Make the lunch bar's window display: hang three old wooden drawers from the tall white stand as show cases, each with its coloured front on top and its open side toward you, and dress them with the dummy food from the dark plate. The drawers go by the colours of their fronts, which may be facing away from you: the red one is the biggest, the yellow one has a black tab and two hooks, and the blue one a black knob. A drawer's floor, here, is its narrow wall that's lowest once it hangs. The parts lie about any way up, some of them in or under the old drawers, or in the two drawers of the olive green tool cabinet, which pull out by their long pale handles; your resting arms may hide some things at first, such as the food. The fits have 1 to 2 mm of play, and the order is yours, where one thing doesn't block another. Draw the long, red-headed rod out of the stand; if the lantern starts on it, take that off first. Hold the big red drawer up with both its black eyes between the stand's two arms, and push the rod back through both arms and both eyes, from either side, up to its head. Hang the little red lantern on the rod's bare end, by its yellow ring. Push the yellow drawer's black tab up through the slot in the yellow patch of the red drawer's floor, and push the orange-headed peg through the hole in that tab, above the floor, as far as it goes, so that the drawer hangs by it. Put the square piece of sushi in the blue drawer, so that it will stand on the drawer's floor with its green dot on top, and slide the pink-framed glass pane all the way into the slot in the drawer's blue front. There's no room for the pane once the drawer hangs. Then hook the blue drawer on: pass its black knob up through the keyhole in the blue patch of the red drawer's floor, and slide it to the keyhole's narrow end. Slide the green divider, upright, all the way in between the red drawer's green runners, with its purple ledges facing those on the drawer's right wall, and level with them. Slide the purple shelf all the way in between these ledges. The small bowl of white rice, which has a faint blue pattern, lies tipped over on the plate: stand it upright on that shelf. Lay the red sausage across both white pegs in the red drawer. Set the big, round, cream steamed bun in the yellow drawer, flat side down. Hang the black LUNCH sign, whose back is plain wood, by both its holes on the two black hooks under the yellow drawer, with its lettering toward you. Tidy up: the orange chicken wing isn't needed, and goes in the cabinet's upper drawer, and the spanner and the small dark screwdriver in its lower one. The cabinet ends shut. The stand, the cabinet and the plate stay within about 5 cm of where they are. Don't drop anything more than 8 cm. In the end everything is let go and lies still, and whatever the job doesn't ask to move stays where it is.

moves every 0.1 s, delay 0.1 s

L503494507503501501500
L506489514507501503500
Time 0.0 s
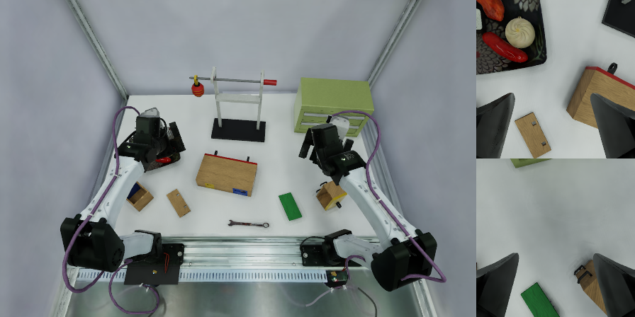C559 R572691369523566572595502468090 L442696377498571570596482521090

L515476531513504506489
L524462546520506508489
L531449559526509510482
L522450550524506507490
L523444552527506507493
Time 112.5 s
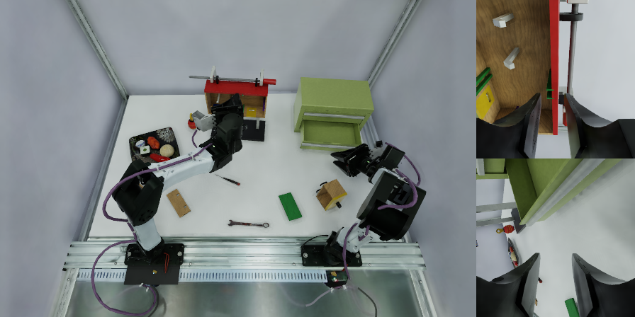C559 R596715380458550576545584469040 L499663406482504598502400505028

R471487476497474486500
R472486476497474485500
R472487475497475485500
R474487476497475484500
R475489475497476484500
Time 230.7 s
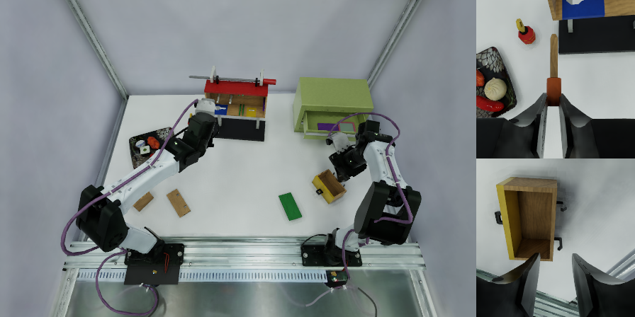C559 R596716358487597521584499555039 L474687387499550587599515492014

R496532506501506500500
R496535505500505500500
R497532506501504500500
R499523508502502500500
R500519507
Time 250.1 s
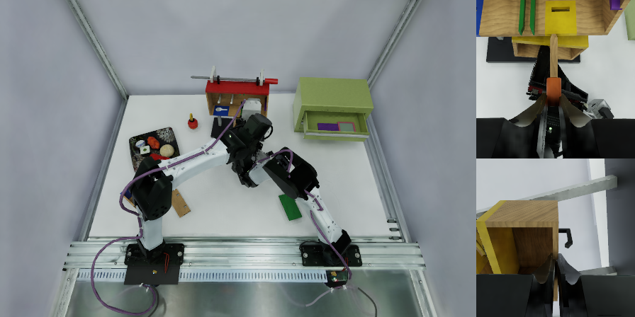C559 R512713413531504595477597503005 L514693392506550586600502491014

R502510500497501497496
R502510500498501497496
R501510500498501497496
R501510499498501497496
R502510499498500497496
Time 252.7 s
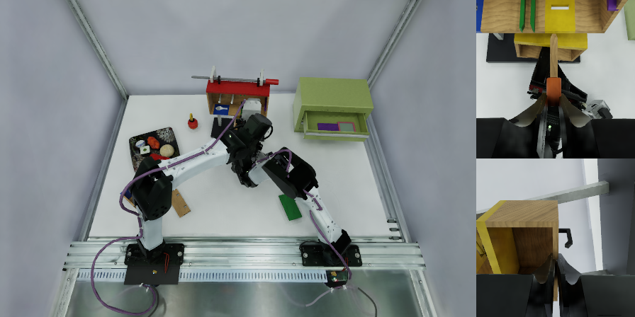C559 R513716414533506594479598501005 L514693392506550586600502491014

hold
R501499501
R503499502
R504499502501501502496
R506499503
R506498503
R506499503
R505498502501501503496
R503498502501500503496
R502497501502500503496
R502497502502500503496
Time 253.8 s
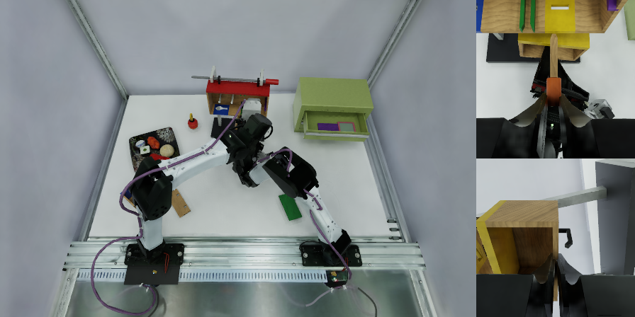C559 R514717414533506594480598501005 L514693392506550586600502491014

R502496502502501503496
R502496501502501503496
R501496501502500502496
R500496500
R500497500
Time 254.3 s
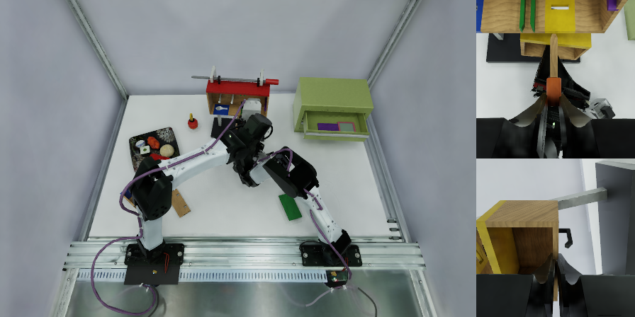C559 R515716414533506594478598502005 L514693392506550586600502491014

hold
hold
hold
hold
hold
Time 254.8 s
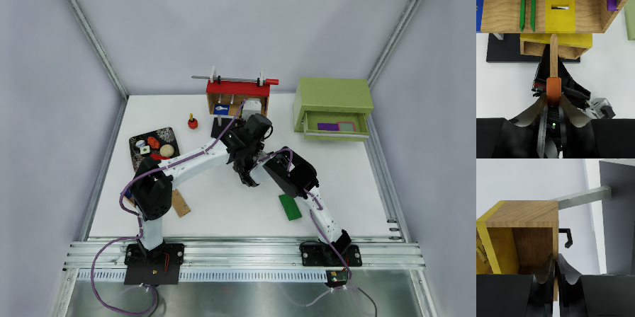C559 R515716414533505594477597503005 L514693392506550586600502491014

hold
R499501499
R498500498
R498498498499500499496
R498496498
R498494498
R498492498
R498490499
R497489499
R496487499500500499496
R494486499
R497484500500500496496
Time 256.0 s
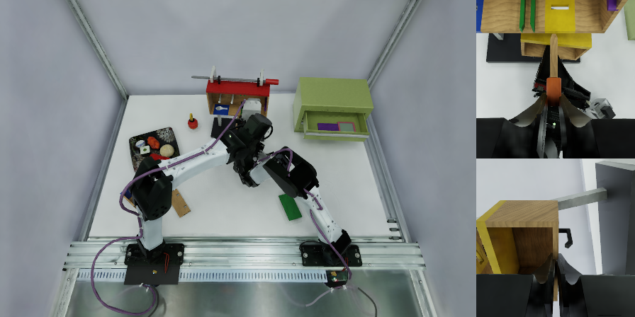C559 R515717414533506594478598501005 L514693392506550586600502491014

R500483501500500494496
R502483501500500491496
R503482500501500490496
R505481499501500489496
R507481499501500488496
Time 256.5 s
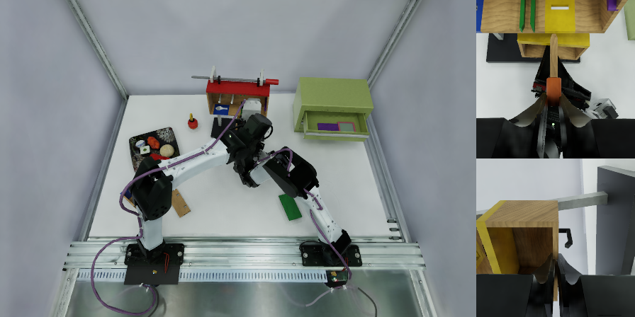C559 R515716414533505594487599499005 L514693392506550586600502491014

R508483499501500489496
R507482500501500489496
R505480500502500493496
R503479500502499496496
R501480500
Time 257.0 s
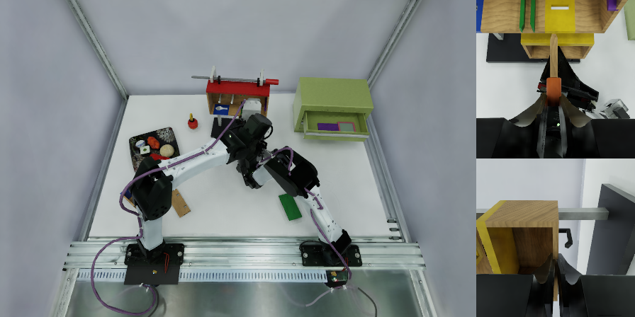C559 R518716414534502594501600498005 L514693392506550586600502491014

R500481500
R498479501503500502496
R498478501503500502496
R498478500503500502496
R498480501503499502496
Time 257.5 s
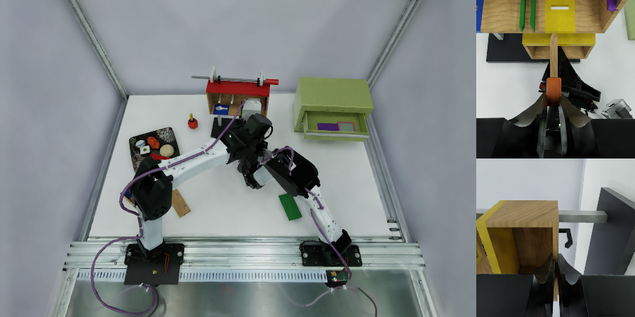C559 R518716414534501594503600497005 L514693392506550586600502491014

R498487500
R499496500
R499503500
R499504500
R499504500
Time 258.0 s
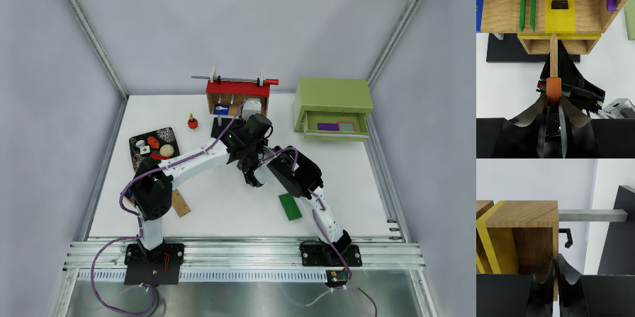C559 R518710414534499594501600500005 L514693392506550586600502491014

R499504500
R500504500
R500504500
R500504500
R499504500
R500504500
R500503500 L502499501501500500490
R500502500 L503498502502500499490
R500499500 L505499504504500498490
R500497500 L507499506505500498490
R500496500 L505502510504500499490
R500495500 L502506512
R500494500 L500509513
R500494500 L500510512
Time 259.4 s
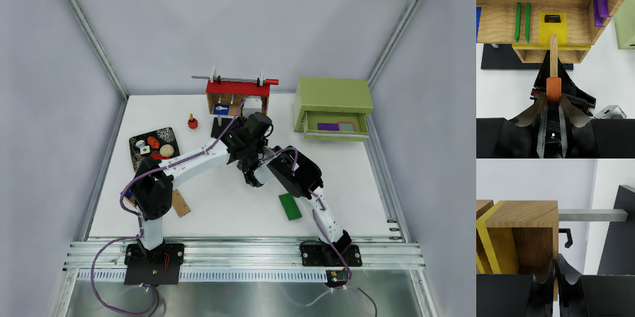C559 R518710414534499594501600500005 L516691394509546588600499491014

R500494500 L500506513
R500494500 L499501515
R500494500 L500498515
R500494500 L500499514
R500494500 L501501513
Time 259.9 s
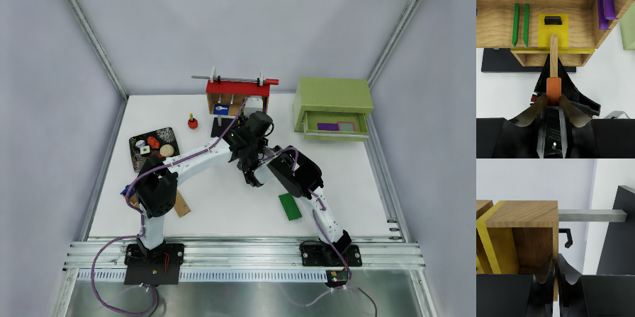C559 R518710414534500594502600499005 L516693397507547588600501491014

R500494500 L501502510
R500495500 L501501508
R500495500 L501501506
R499495501 L501500506
R499495501 L501500506
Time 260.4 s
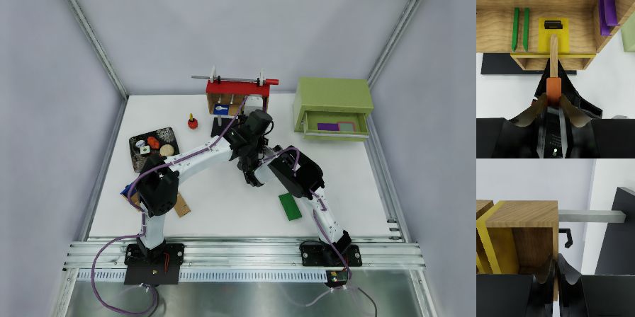C559 R518710414534501594503600498005 L516694398507547588600501491014

R499495501 L501500506
R499495501 L500500505
R499495501 L500501504
R500496500
hold
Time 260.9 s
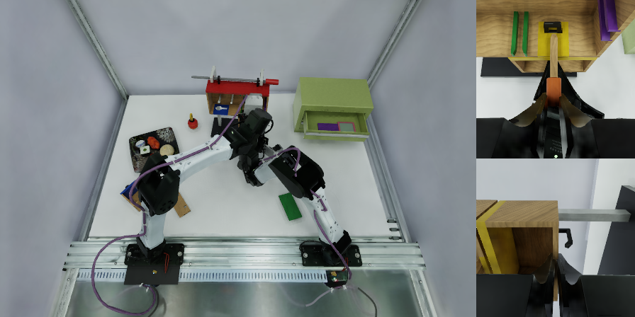C559 R518709414533500594502600499005 L516694400508547588600501491014

R501503500
R501503500
R501503500
R501502500
R501502500
R501503500
R501503500
R500503500
R500503500
R500503500
R500503500 L500500501
R500503500 L499501502499499499490
R500502500 L499501503
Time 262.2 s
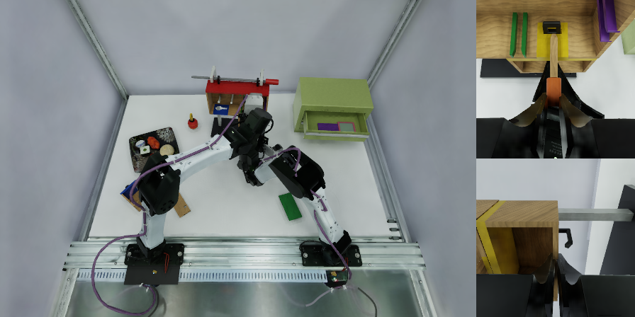C559 R518708414533500594502600500005 L517694400508547588600501491014

R500502500 L499503504
R500502500 L498504505
R500502500 L499505506
L499504507
L498504509
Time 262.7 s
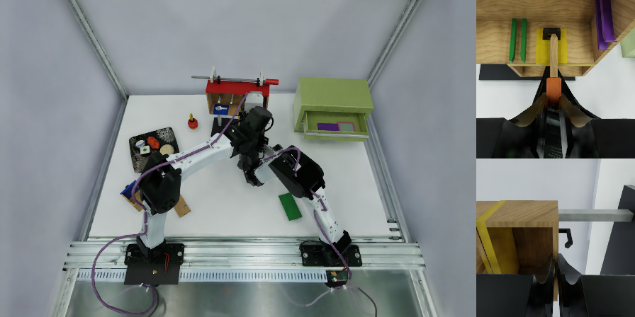C559 R518708414533499594501600500005 L517693402508546588600500491014

L498502510
L499501509
L500501508
L499500507
L499500505
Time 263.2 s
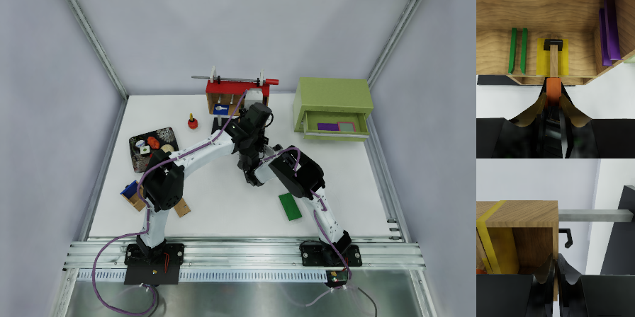C559 R518708414533499594501600500005 L517694406508547588600499492014

L499500504
L499500502
L499501502
L499501502
L499501502
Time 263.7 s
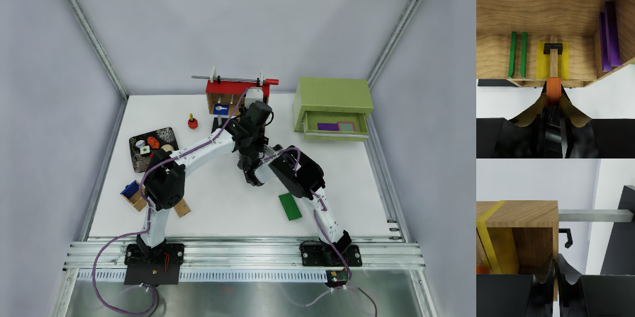C559 R518708414533499594501600500005 L517694406507547588600500492014

L499501502
L499501502
L499501502
L499501502
L499501502
L499501502
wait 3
R499502500
R497503499500499500496
R498503499500499500526 L501500500
R499503500500499500526 L503500499
R499502500500500500523 L503500499500500500523
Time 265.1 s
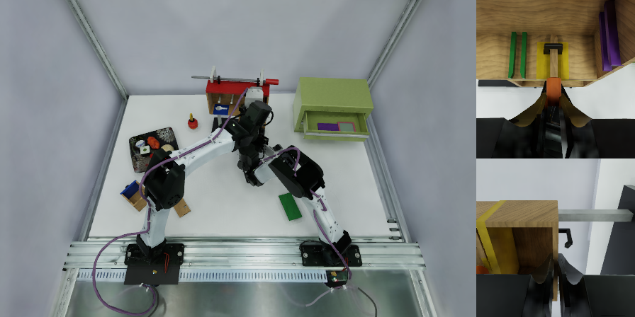C559 R518709414533499594501600500017 L517694407508548588600500491014

L502500499500500500523
L502500499500500500521
L502500495
L504498493
L504497492
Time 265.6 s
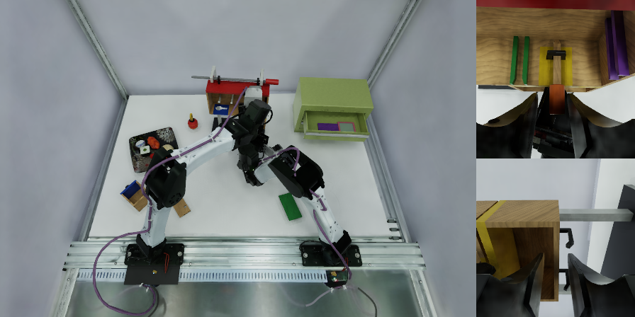C559 R518709414533499594501600500030 L517694409507547588600500492036

L503498493
L501499494
L501498495
L501498495
L500498496
R500501498 L499497498
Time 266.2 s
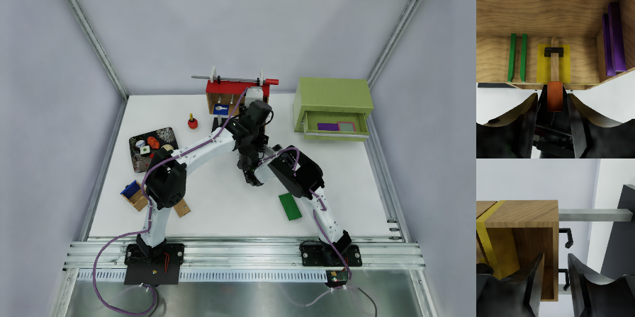C559 R518709414533499594501600500030 L517695408507548587600500491036

R500501496 L498496499
R499501492 L498495498
R498502489 L497494496
R497502485 L497491491
R497502483 L496489485
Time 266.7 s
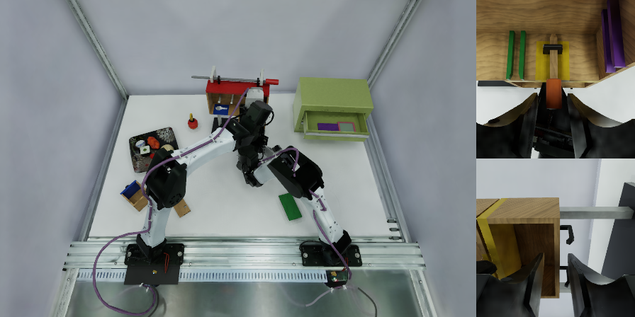C559 R517709413533499594500600501030 L517695407507549587600501491036

R496501480 L494485478
R496499478 L492484473
R497497475499499498500 L477489473499498500500
R499496473498497496500 L463495476497497501500
R501493473497496495500 L454500480495497502500
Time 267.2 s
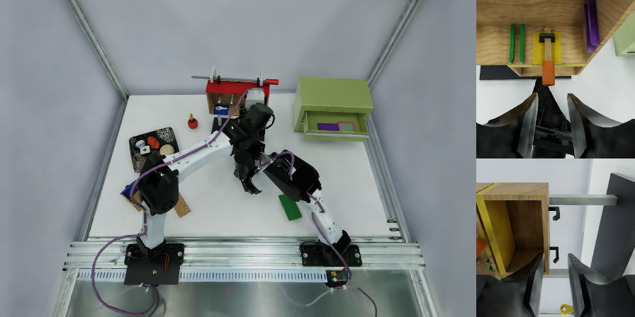C559 R514713406531500595503600499030 L517689399510548587599499489036

R506488476496494494509 L452501482495497502500
R508484478495492492509 L449503485495497501500
R510488478494489489507 L447507484494498502500
R506493484494491490500 L460509487494499502500
R506498484493489488506 L462508486494499502500
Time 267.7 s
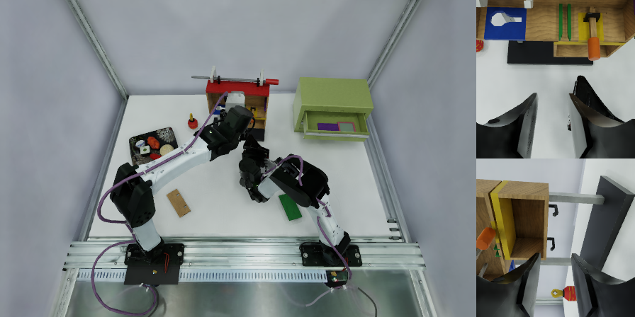C559 R517711397525503597510599494038 L501685392507551586600500492036

R507501482491489487506 L461509486494500502500
R510502478490487485505 L454513483493500503500
R513499474489485483506 L456510486494499503500
R514500472489483482506 L464507489496499502500
R516505468487482479510 L478510492496500502500
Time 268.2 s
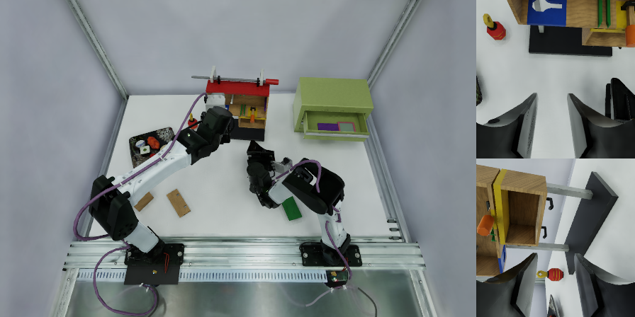C559 R520712389512510599523596487047 L487683387505553585600499495036

R516508467486481478507 L487515495496501503500
R517511466485481477511 L492517497496501503500
R518514465484480476507 L493517498496501503500
R519517464484480475510 L493516498496500503500
R520520462483480475506 L493515498496500502500
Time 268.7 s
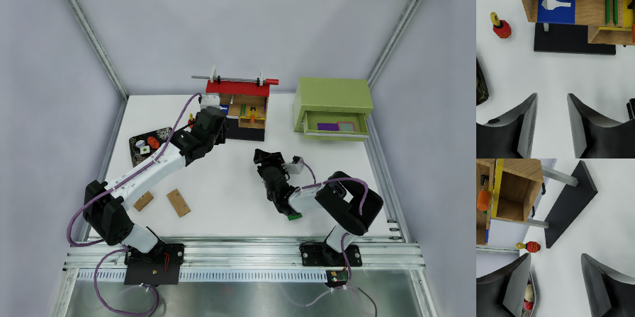C559 R525710378495522597545588483062 L484683386505554584600499495036

R520524460482479474510 L494513499497500502500
R521526459482479473507 L496509499
R523528458481479473511 L499503500
R524531456481479472507
R526532454480478472510 L500498501
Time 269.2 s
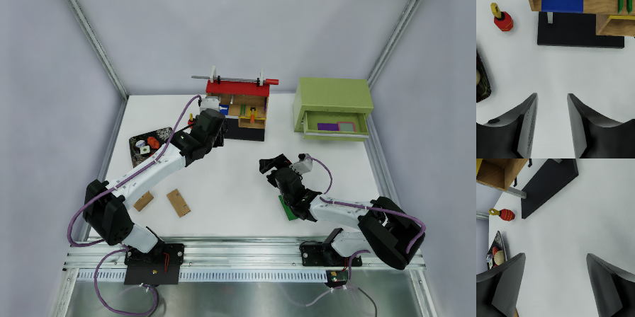C559 R531711367481538591567573484076 L482687385504557582600501495036

R527533453480478472506 L500498501
R528533452480478472507 L500498501
R527530452480478473500 L500498501
R526526453480478474500 L500498501
R526520454481479475500 L500498501
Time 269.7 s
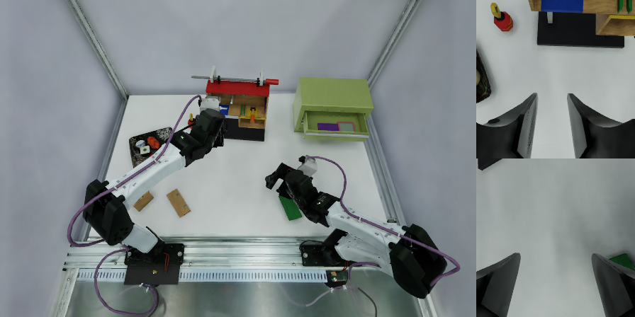C559 R538718353475560576587549490086 L482687385504557582600501494036

R524512457483479477500
R523509457484478478500 L501498501
R524508458485479479500 L501498501
R524508459485479479500 L501498501
R519506469489485484500 L501498501
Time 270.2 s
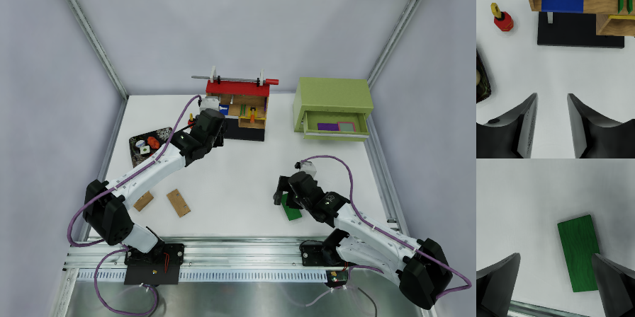C559 R545722340477578559597525504086 L482687385504557582600501495036

R518504471490486485500 L501498500
R516503473491486487500 L501498501
R514501474491486488500
R511499481493489492500
R509499483494490493500 L501498501
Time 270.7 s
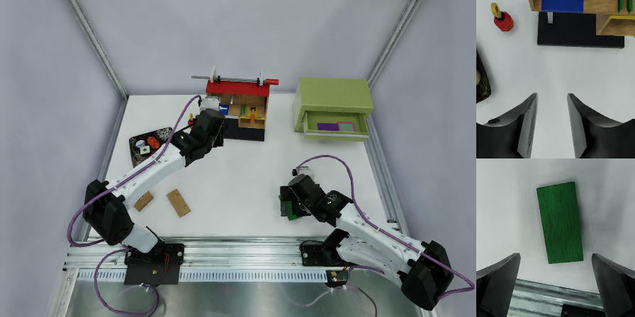C559 R551724331483587546598510516086 L482687385504557582600501495036

R508499484495491493500
R507498485495492494500
R506497486496492494500
R507497487496493494500
R506498488496493495500
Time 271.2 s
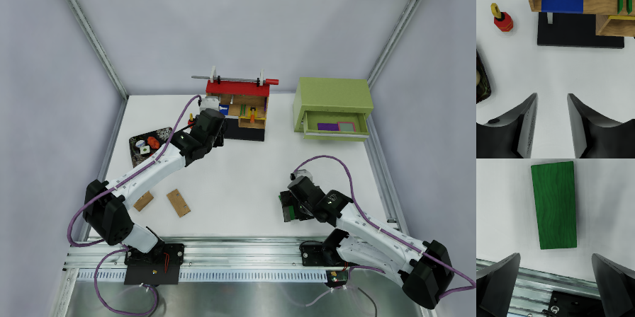C559 R553725327486591540597505523086 L482687385504557582600501495036

R506498489497494495500
R505498490497494496500
R503497492498494497500
R503496495498496498500
R502496497499497499500
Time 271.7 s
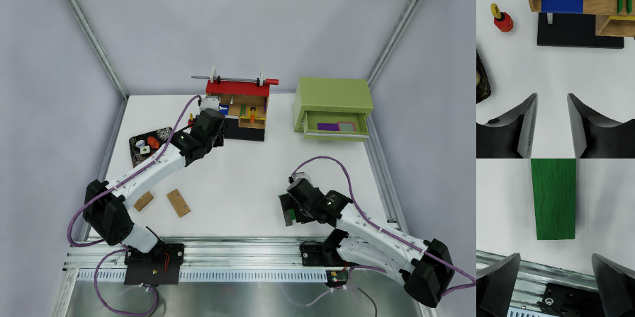C559 R554725324488592537596501527086 L482687385504557582600501495036

R501496497499497499500
R501496497
R501497497
R501499498
R501500498
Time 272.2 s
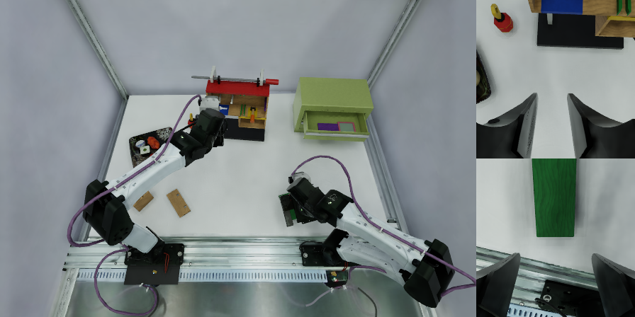C559 R554724323488593536596501529086 L482686385504556582600501495036

hold
hold
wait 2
R497504505501500501500
R494508509502500502500
R492518514502500502500
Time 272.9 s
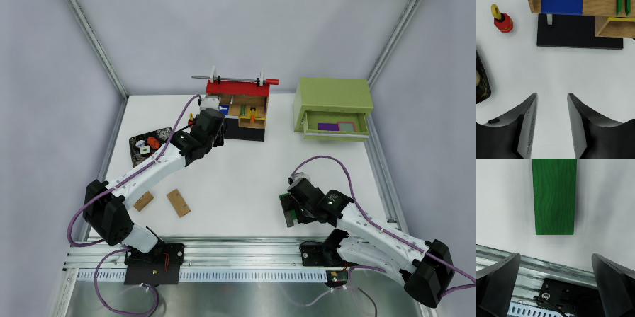C559 R554724323488593536595501531086 L482686385504556583600501495036

R491527517503500502500
R495534514
R498533512500501500500
R498525511
R498519510
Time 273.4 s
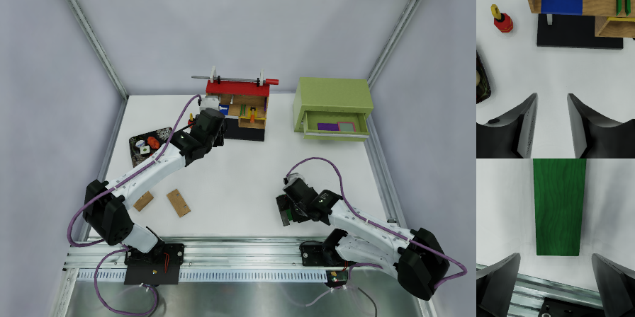C559 R552732327488593535595500532086 L482686385504556583600501495036

R499517507501501501500
R501517504
R503515502
R505514500
R505511499
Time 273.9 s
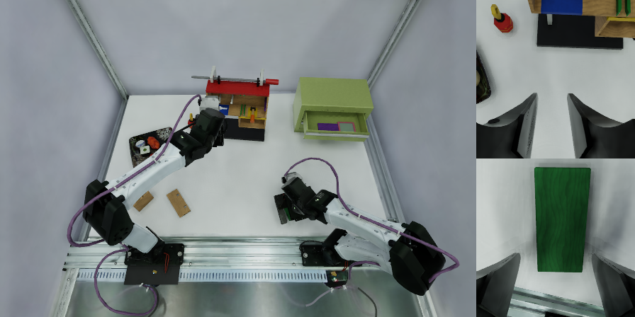C559 R551735329487592536595501532086 L482686385504556583600501495036

R505510499
R505509498
R505510498
R505510498498502499460
R505508498498501499460
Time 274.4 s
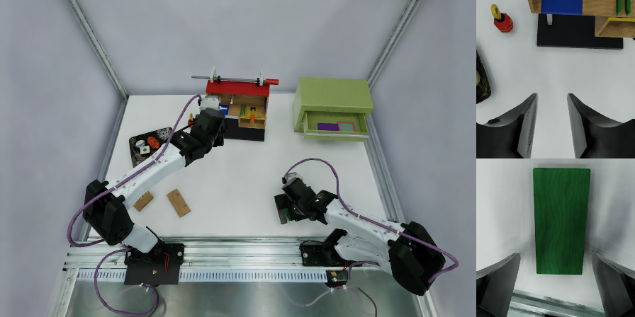C559 R551736329487592537595501531081 L482686385504556583600501495036

R502504500499501499460
R500503498499500500460
R499504498499500500460
R499503498499500500460
R501501497
